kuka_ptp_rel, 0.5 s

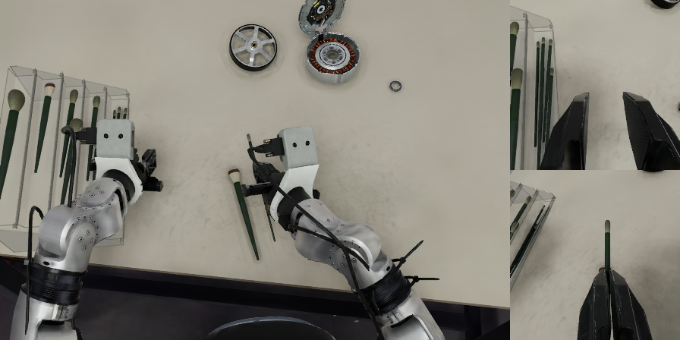R joints -32 -16 21 -9 67 42 -37, 377 -10 87, 81 40 -44, 25 -90 -36, 3. L joints -42 43 -15 4 -71 56 24, 410 161 94, 78 -20 -59, -18 -98 10, 25. Camera 0 4 849, 44 -1 -90, -7 -100 -2

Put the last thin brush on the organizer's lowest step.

R: PTP_REL {A1 2.61, A2 -0.19, A3 -5.10, A4 1.14, A5 1.34, A6 -8.00, A7 16.11}
R: GRIP(0.0)
L: PTP_REL {A1 7.49, A2 -0.32, A3 6.61, A4 -3.57, A5 -5.33, A6 -6.75, A7 -13.95}
L: GRIP(26.1)
